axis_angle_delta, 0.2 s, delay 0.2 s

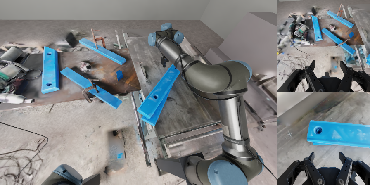R 792 -432 107, -21 -26 -94, -77 63 0, 88. L 377 433 432, 47 -2 -88, 0 -100 2, 88. Camera 151 8 705, 52 -18 -84, -19 -98 9

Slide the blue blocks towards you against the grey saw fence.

right position: -0.3 -0.5 -2.9; rotation: -0.77 0.64 -0.01 2.9
left position: 0.2 -2.0 -1.1; rotation: -0.94 0.26 -0.23 2.3
